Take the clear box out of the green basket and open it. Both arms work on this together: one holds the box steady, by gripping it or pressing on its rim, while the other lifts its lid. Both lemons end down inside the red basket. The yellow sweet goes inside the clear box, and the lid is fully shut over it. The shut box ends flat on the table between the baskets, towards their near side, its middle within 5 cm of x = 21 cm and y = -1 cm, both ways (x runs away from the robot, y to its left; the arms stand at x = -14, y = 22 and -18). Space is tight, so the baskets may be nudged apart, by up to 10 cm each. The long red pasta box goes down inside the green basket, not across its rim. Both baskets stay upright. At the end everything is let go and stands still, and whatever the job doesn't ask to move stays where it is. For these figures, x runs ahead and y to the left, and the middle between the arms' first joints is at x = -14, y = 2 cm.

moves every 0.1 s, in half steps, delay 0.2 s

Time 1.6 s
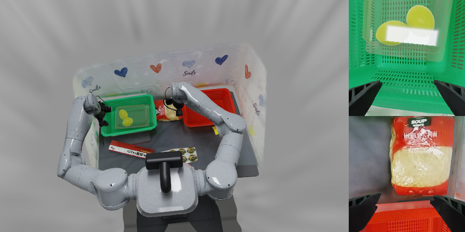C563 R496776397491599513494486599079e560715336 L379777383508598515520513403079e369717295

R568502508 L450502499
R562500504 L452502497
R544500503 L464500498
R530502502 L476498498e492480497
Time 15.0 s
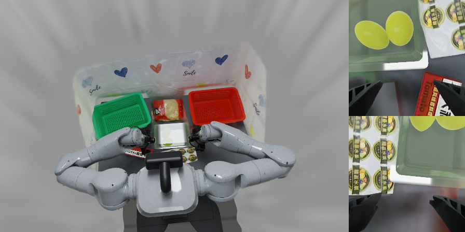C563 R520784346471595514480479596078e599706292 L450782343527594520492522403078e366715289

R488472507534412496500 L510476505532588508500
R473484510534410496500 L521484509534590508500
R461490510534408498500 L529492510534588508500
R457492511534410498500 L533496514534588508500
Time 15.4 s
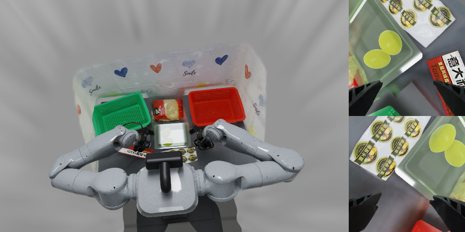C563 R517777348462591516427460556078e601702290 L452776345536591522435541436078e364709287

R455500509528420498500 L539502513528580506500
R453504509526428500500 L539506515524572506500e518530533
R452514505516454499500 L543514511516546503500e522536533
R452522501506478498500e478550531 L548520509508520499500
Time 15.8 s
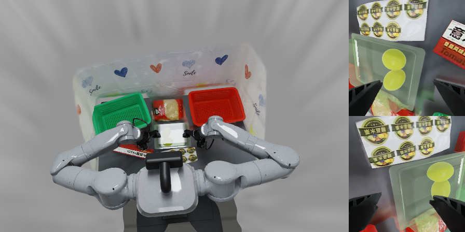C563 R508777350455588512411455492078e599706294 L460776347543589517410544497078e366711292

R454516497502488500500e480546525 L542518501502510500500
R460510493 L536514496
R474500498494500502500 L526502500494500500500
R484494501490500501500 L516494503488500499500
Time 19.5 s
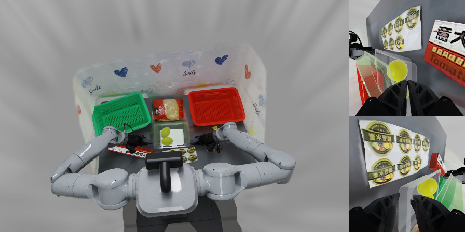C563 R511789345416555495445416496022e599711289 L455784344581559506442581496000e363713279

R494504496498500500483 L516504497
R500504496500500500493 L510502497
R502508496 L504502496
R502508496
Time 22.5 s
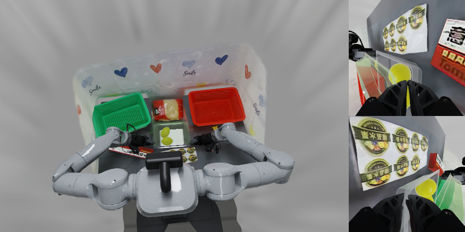C563 R509789345416554495446416497009e599712289 L459785344581558505442581495000e364715281

R504508496 L517458509
R502508496 L511440515502498500500
R502508496 L504424530504494500500
R504508496 L500416538504492500500
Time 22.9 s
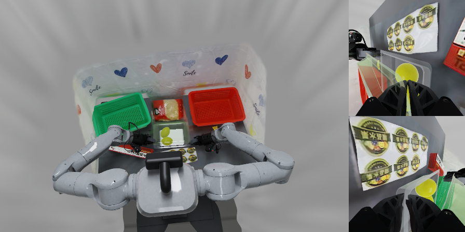C563 R509789345416554495446416497009e599712289 L462777346581558506442581493000e364714282

R504508496 L496416554504490500500
R502508496 L494422566504488500500
R502508496 L493432578504486500500
R504508496 L492442586504486500500
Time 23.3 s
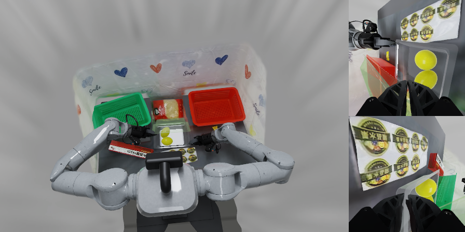C563 R509789345416554495446416497009e599712289 L461762357580558513443581489000e364711285

R504508496 L492456588504486500500
R502508496 L492466588502486500500
R502508496 L494480566502490500500
R504508496 L495488548502494500500
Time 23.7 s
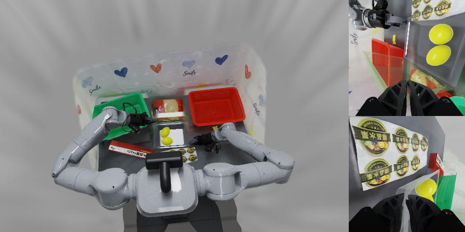C563 R509789345416554495446416497009e599712289 L460755373578558521444581484000e366712291

R504508496 L496494524
R502508496 L497494508
R502508496 L498496502
R504508496
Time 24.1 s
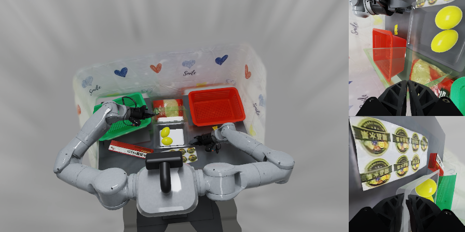C563 R509789345416554495446416497009e599712289 L460754378578559522444581483000e367713295

R504508496
R502508496
R502508496
R504508496
R504508496
R502508496
R502508496
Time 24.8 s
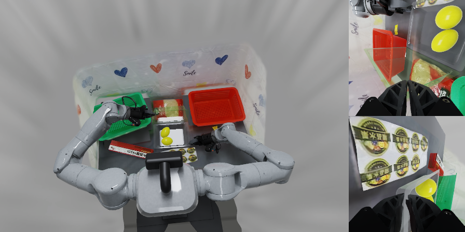C563 R509789345416554495446416497009e599712289 L459753378578558523444581483000e367712294

R504508496
R504508496
R502508496
R502508496
R504508496
R504508496
R502508496
R502508496
R504508496
R504508496
R502508496
R502508496
R504508496
R504508496
R504508496498500498516 L492494493
R504506496498500498516 L483488487
R512498497498500498510 L464482474498496504540
R518490499 L450480461494492506540
R524466506503506490500 L437502450483478515540
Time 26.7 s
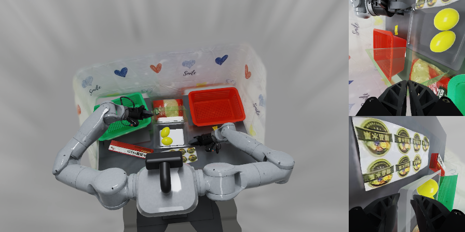C563 R511789344417555495445416497023e600710289 L455751375577559523443580482011e365710290

R525444510503512482500 L430526441472464524540
R493438518506524466540 L428542429466458532534
R460442525509534450540 L427550425464456534518
R414456524510538443539 L429552423462454532505
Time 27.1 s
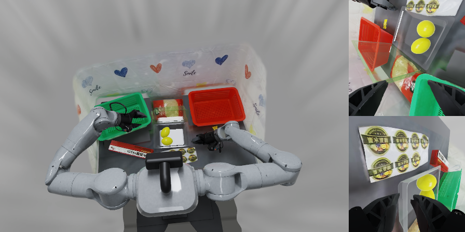C563 R515782348426567505433425503038e601705287 L440755364559576528440564453074e361702278

R388470533510542437520 L429554425462454534500
R360478531508548432508e370680684 L436554430462454534500
R342478530507552426500e286674737 L444556434462454532500
R331480517504548434500e256562769 L466558442466460528500
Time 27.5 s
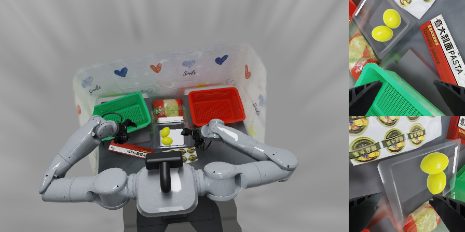C563 R503779356457587526414452517077e592711300 L423766349528594519452531418078e360699273

R323480505504542442500e230440769 L483560449468462526500
R366480499507520458500e289400691 L496546464475474516500
R429488511512504473500e370414596 L501532478483484509500
R473494514507498490500 L499518490494492506500
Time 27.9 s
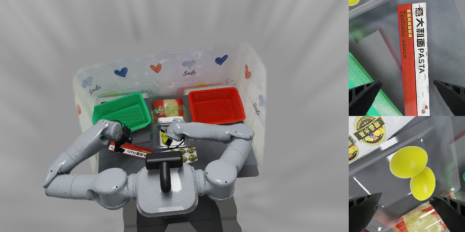C563 R477779357494595531411481541077e565720331 L418777339507600503473504404078e361702278

R496500506 L502508494
L500504496
L500504496
L502504496
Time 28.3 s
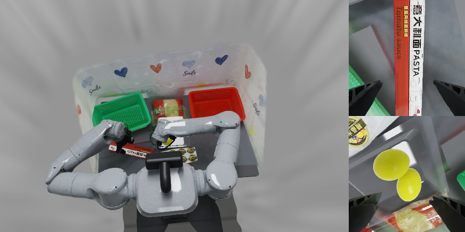C563 R474778359498594534410483540077e552712340 L417779338505600500476501403078e361705280

L502502496
L502502498
hold
L502502498
L502502498
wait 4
R500512504 L500514498
R499524508 L500528498
R499546514e492494505 L498552496
R497560518e486494505 L498568496
R504556524 L500568494
R503552518 L502560494496498500500
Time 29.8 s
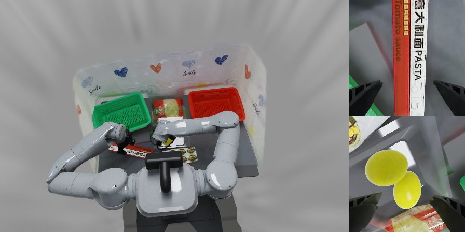C563 R473786362497594534410483539077e551713340 L417788339505600501476502403078e362707281

R501540510 L502542496
R502526504e490492505 L500526496
R500512502500500500460e491482507 L500512500500500500460
R504502506502500498460 L500506500500500500460
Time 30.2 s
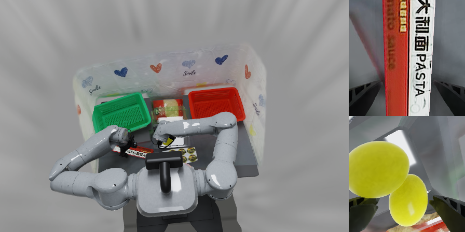C563 R473794364497594533410483540077e550714340 L418797338505600499477501403078e363709282

R502500502502502500460 L500504500500500500460
R500502500500502500460 L500504500500500500460
R500500498500500500460 L500502500500500500460
R500500498500500500460 L500502500500500500460
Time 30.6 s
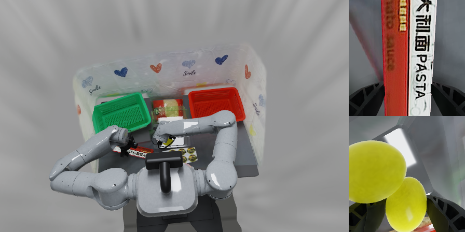C563 R473794365498594535410483540051e549712341 L418797338505600499477500403056e363710282

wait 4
R502488500 L494498500500492500490
R502476500 L488492499500486500490
R510446499 L474482498500470500490
R520422493e526440504 L466474502502458500490
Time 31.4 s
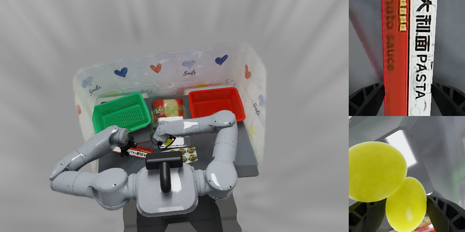C563 R474791364499594534410484540051e552708341 L416797337505600499486499401056e362708280

R551414491500498502490e559428492 L462474504504452500490
R581416491 L464476504502448500490
R613434491498496502490 L466466504502454502490
R627446494496494504490 L468454506502460502490
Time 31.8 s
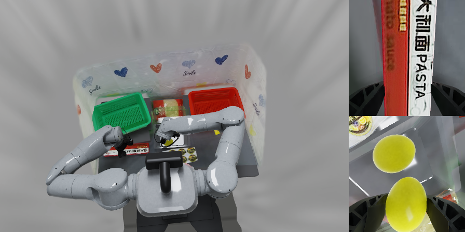C563 R484777362498594533410484540051e562700336 L409793336505600500518499402056e361705276

R638456511494494506490 L477420509502474500490
R635460525494494506490 L485392513504488500490
R631466553494496506490 L492390534506496500490
R624470572494494506490 L493398548506498500490
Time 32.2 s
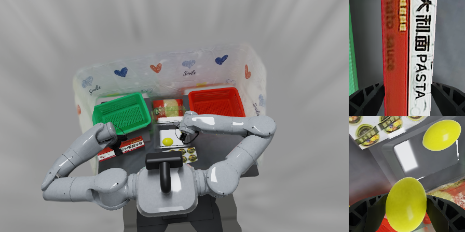C563 R513768364492596526407484532051e586694318 L405776337504600500537498407056e360701274

R614482596492496505490 L492432586
R601494605490494507490 L492462620
R574528595494496506490 L493482634
R551556581496498504490 L489490640
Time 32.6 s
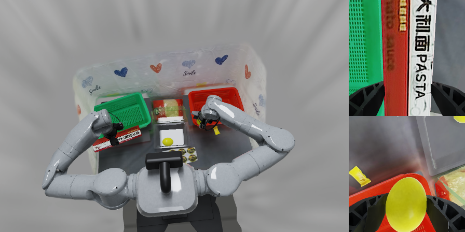C563 R535766382486597519405481527051e593694310 L403765355504600502537500407056e363701285

R525590546 L487498635
R514606527 L488502629
R504598506 L492530600
R502582500e487540513 L493556574e537504554
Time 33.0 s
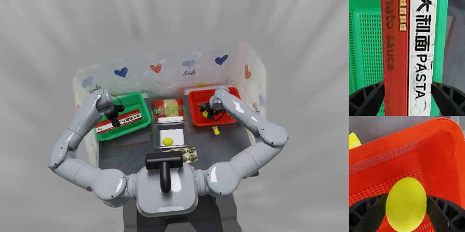C563 R539780392485597518405480526051e590697315 L402766379504600502537500407056e369702302

R500550500e492530505 L496578538e524510532
R498530496 L491580519
R500512500500502500514 L496568506
R500506500500502500514 L500554500
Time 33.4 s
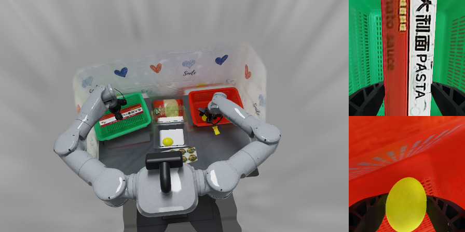C563 R540792392485597517405481526052e588702317 L401782389504600503538501407056e376705312

R500502500500500500511 L502532502
L502518502
L502504504502500498523
L502500504502500498523e500486504
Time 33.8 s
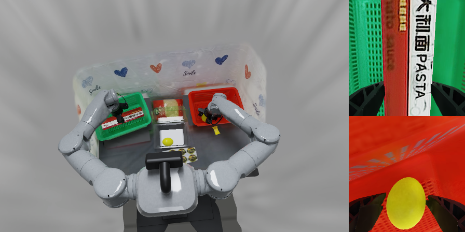C563 R540792392485598517405481527064e588702317 L401788389504600502538500407056e377708313

L502500502500500500518e500486504
L494498500
hold
hold
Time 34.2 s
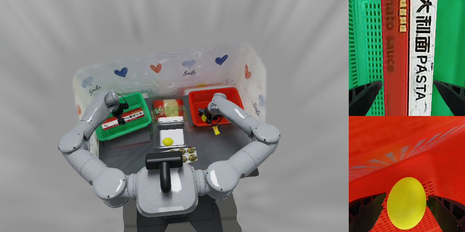C563 R540793392485598517405481527064e588702317 L401789389504600502538501407078e377707313

hold
R500486498 L500486500
R504472496 L498474500
R503436492 L498446502
R501408488 L502422500
R484402469502492498514 L508404501
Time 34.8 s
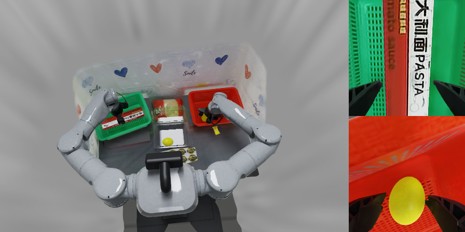C563 R541787390486598515405482527064e589700315 L401783388504600501538500408078e376704313

R469414446500484496514 L512400499
R452444409498474494507 L510422501
R443466384499468492500 L508448503e498454500
R424486379495462492500 L502478500e498460498
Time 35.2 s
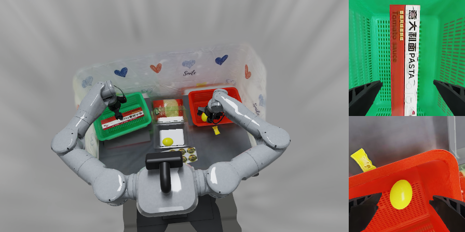C563 R535771379487598513403485517077e593696311 L403765388504600502538500407078e375697312

R411496392493460490500e486510523 L492490501
R387508415493458488500e456516567
R368516429493456490500
R363522449495462492500
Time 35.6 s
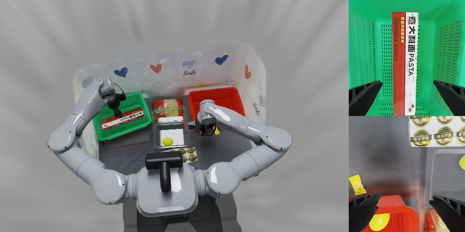C563 R518770357493600506401494490077e589696315 L403762388504600502538501408078e375692312

R368526463495468492500 Le502476500
R377528478495474492500 Le502472500
R385526486496480494500e379488572 L494500502
R418520491498488496500e409474546
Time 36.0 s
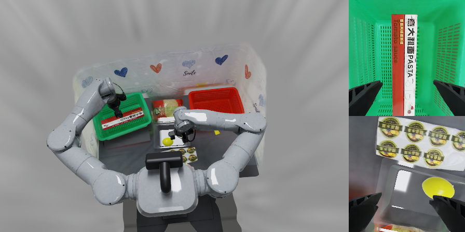C563 R490774350498600502406499467077e570698333 L404762388504600502538500408078e375690312

R450510499500492496500
R478506503 Le502486500
R494502502e490490503 Le502486500
Re498490502 L494498502
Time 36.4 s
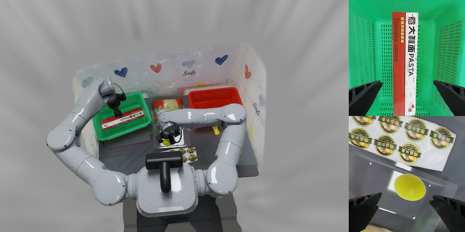C563 R477778349499600500408499461077e555696341 L404762388504600502538500408078e375688312

hold
hold
hold
hold
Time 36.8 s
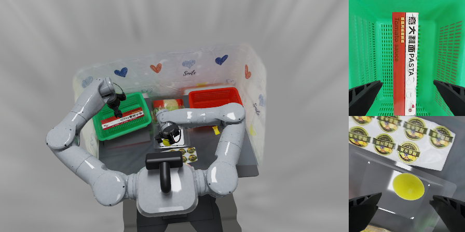C563 R478778349500600500408500461077e554696341 L403762388504600502538501408078e376687313

R500512500
R500524500
R500548496
R498564496e484514505
R500566494e482514505
R504556500
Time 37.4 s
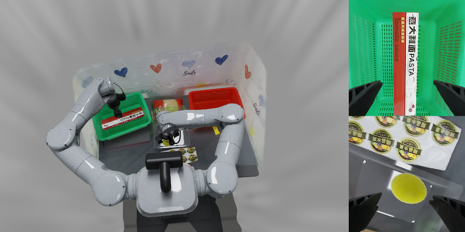C563 R477786349499600500408499461077e553699342 L403762388504600502538501408078e376687313

R502540498
R502528494
R500512498
R500504498
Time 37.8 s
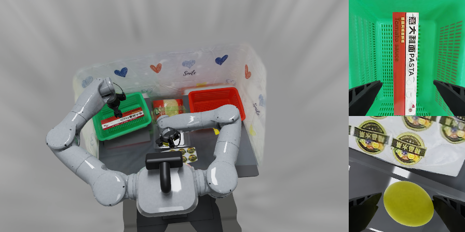C563 R477794349500600500408500461077e551701342 L403762388504600502538501408078e376687313

R500502498500500500460
R500504498500500500460
R500504498500500500460
R500502498500500500460
